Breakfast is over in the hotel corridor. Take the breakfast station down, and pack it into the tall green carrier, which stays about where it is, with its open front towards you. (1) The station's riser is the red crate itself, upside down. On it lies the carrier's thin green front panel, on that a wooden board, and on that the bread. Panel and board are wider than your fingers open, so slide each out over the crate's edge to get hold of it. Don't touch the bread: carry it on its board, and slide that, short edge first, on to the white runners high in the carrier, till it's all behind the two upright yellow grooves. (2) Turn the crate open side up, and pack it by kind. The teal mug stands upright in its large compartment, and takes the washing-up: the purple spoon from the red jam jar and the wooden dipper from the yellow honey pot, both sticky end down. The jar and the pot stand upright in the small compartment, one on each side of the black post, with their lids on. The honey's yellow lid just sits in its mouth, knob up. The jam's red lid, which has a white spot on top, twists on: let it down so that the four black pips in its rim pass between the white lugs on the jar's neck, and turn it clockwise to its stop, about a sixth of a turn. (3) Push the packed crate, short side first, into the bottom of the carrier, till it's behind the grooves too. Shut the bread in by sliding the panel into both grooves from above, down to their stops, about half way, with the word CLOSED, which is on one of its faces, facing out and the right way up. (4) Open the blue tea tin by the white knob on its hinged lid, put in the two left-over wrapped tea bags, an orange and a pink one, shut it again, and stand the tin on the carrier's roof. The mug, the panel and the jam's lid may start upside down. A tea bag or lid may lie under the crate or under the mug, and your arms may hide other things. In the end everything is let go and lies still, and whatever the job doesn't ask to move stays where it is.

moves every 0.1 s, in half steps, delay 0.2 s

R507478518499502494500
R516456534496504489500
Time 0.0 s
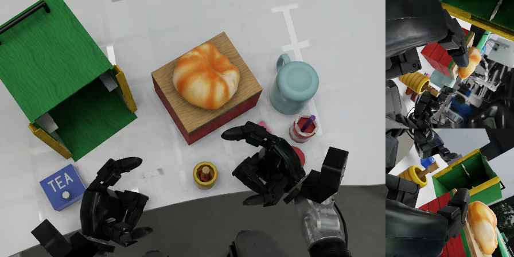C576 R518705281419447475471500596098e554696231 L474702271582445517519498402094e473694211

R523418537495506473489
R528392534493510460489
R525390529503504442485
R517404526509498432489
R515430527512492427487
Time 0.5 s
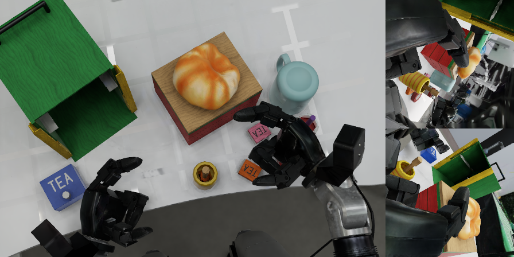C576 R522692288409465479475508596091e562694233 L474702271582445517519498402094e473694211

R517444528512488427491
R518460532512486427489
R516472534512484427492
R515484539513482429491 L513494515485504493500
R517492550516482428493 L527490530472508488500
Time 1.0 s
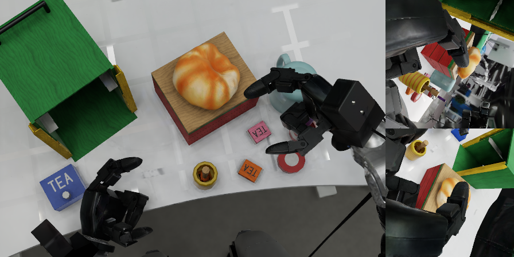C576 R525676294408521467469511594075e575680252 L474702271582445517519498402094e473694211

R518500556519480430492 L546476545455516477488
R517506560523478431494 L559466554444520471488
R518516567527476432494 L559464552439524466474
R519520571531476433500 L556468547437528468479
R518530579535474435500 L542486536434528471472
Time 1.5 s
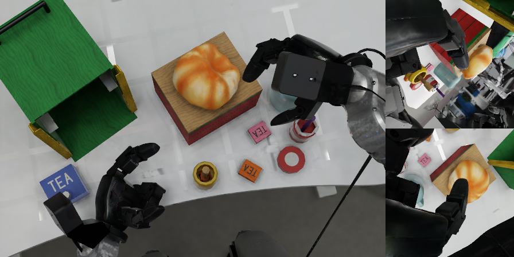C576 R526674303441568456456518588066e576660267 L481698280577442527510469405084e473694212

R513536582538472438500 L529498528431528477480
R511552592544472441500 L513514517430528483479
R512564598547474444500 L506524509429528487486
R511578594542480459500 L496540501430524493491
R510584587536484470500 L488546498432522495500
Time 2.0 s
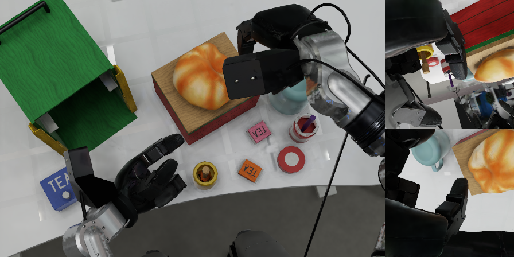C576 R527685318491594468444522580064e565654275 L487697288574447541487428432050e471693224

R510572565523494488500 L483550493435520498500
R514560543513500496500 L481546492438516496500
R517524528510506502500 L493534497449514492500
R515502519506506501500 L500522502457510490500
R510494510 L502512500473506493500
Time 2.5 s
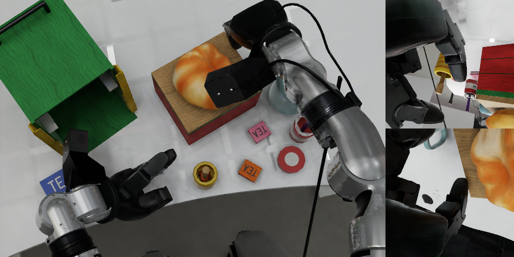C576 R526704330510598485437518576063e550660277 L483708289581472551482405476045e463687235

R513494509502506500500 L502504500487502495500
R511492508502506500500 L502494502
R511492508502506500500 L499490506
R509492508 L499488508
R499490506 L499486508
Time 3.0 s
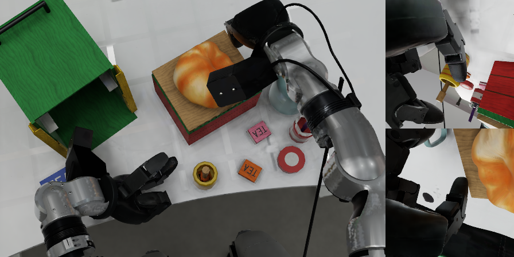C576 R527704331510599486438517576063e549660277 L484712288583479552479402493045e460684239

R497490506 L499490506
R497492504 L500494502
R497494504
R497494504
R498496502
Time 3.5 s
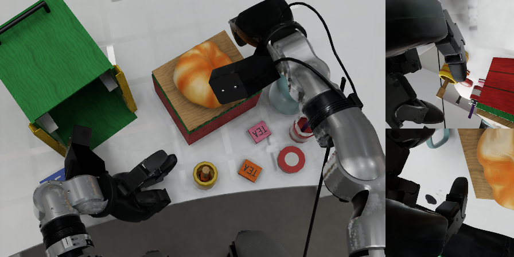C576 R528704331509599486439517578063e549660277 L484711289582477552478403492045e460683239

hold
R496500499
hold
hold
hold
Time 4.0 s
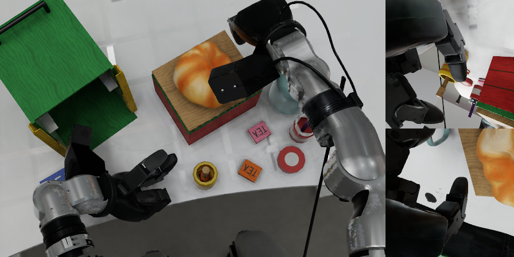C576 R528703331509599487439516578063e549660277 L484710289582477552478403492045e460683239

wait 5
R494512497
R489522494500502502500
R476522489
R468516486
R457512480
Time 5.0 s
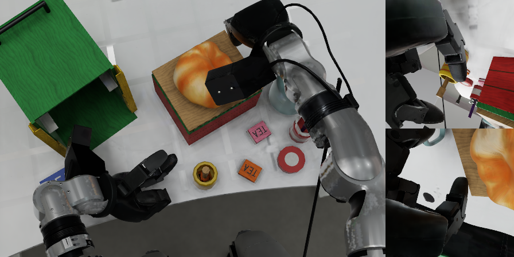C576 R526705331508599488439514578063e548661276 L484710289582477552478403492045e460683239

R452512475
R452512475
R454512477
R455512477
R457508480
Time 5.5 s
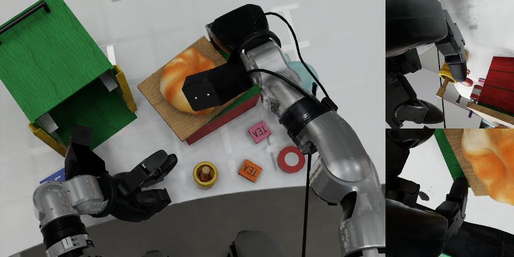C576 R517705329507599488440514579063e545662276 L484710289582477552478403492045e460683239

R481500490
R505494497
R524472504
R531454508
R531446506
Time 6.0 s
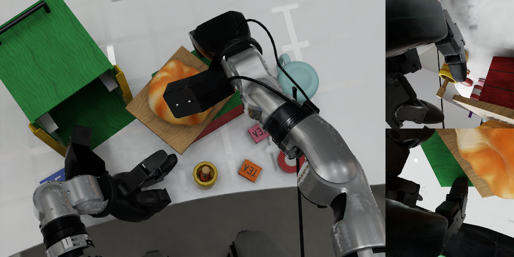C576 R512705326507599487440515578063e542662276 L484710289582477552478403492045e460683239

R526444505
R514462501
R502482498
R498496498
hold
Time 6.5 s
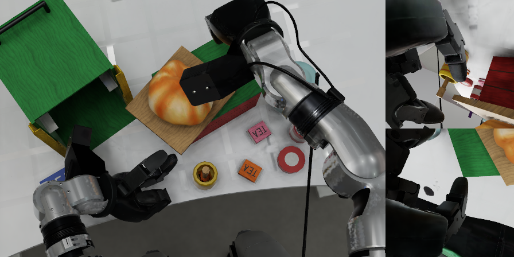C576 R518695328509599487440516578063e550658277 L484710289582477552478403492045e460683240

hold
R510474490504508511500 L497498514
R522452480508518522500 L497496526502498500500
R546450452513532537500 L505502527
R557462425516538546500 L514508523
R574474410521540551500 L517506519
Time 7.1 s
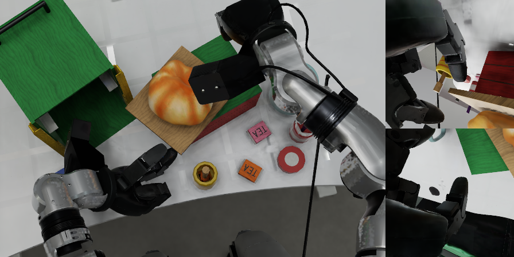C576 R522691326502599490445509583063e557659275 L484709292582475552477403490045e459681242

R574476408525540552500 L515506517
R580478411527540550500 L508504510500500502460
R583478416529538548500 L503504505500500502460
R589478419530536544500 L508502500500494502468
R590476422531536541500 L517500497500486502486e515538462
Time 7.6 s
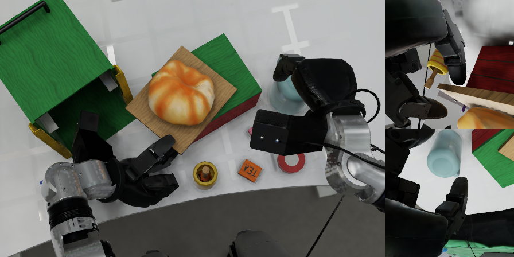C576 R539693304468595503474488596063e581669256 L487710295582476552477403491025e461680244

R590472423530532536500 L519492497502480500495e528550450
R590472422528530534500 L518488499502478500495
R577470435526522525500 L522488502502478500500
R561472448521514516500 L520490502502476500496
R530480471513504507500 L511490504504484501538
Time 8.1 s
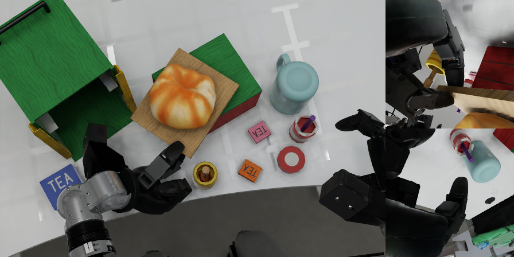C576 R559695284447580527508473596063e588675219 L491711293576478561479403490007e466688237

R513492484 L503490507504492501538
R501498492 L499494506502498500530
R502504490 L502498502500500500519
R500506488 L502498500500500500513
R500508488 L504498501502502500510
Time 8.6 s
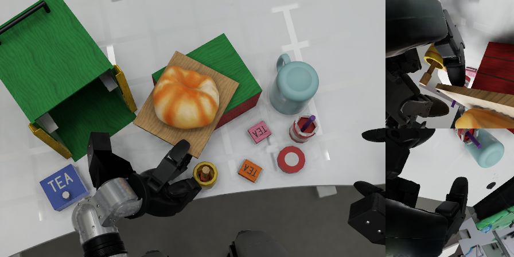C576 R564691281444574537513465593063e585673207 L493710293570477568480403488028e471691232

R500504492 L504498501502502500508
R499502496 L502500500500502500506
L500504498498500502505
L500504498498500502505
L502500500500500500505
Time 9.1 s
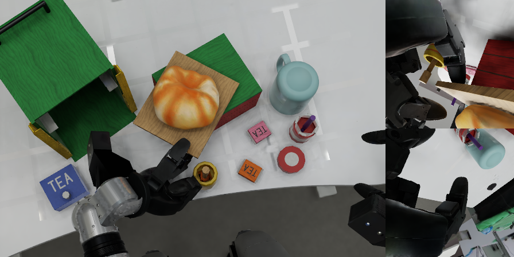C576 R564692280444575536513466593063e585673207 L493709293570476568479403487034e471691233

L500500500500500500505
L500500500500500500505
L500500500500500500505
L500500500500500500505
L487500506500508500505
L476500508500514500505
L479506504500514502505
L486510499498512500505
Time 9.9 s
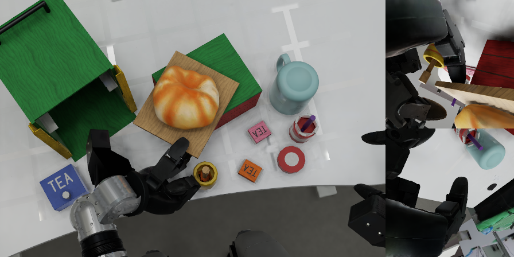C576 R564692280444575536513466593063e585673207 L491709294571476566480403487035e470690234

L487506502498512500505
L481506504498512500505
L484506501498512500500
L488510498496508501500
L492508500498508502500
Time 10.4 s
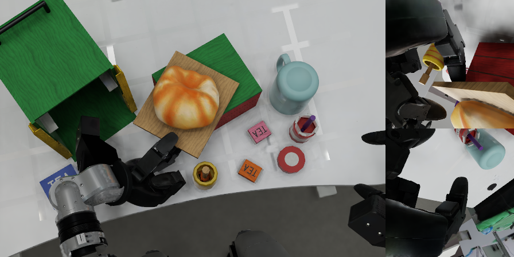C576 R564692280444575536513466593063e585673207 L488709296577476559478403488035e463684241

L492504509498508500500
L488504508500508502500
L492510500495504503462
L493510497498500502462
L496502501500498500474
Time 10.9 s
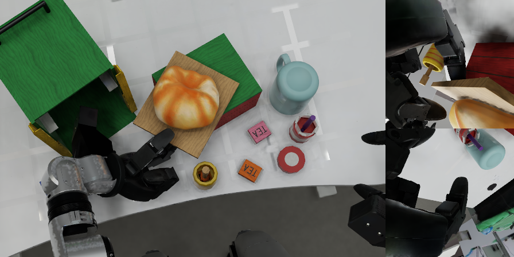C576 R564692280444575536513466593063e585673207 L486709297581476553478403490031e460677247

L495498503500498500492
L495498503500498500495
L495498503500498500495
L498498502500500500495
hold
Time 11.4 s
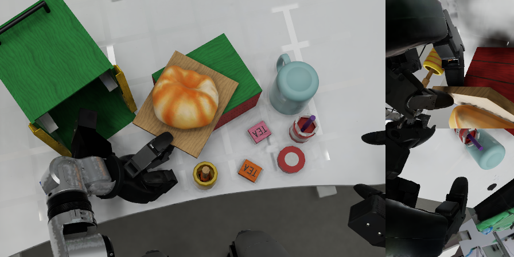C576 R564692280444575536513466593063e585673207 L486710297581476554478403491008e460676248

hold
hold
hold
L500482500509500498495
L500464500515500495495
L500464502514500492495
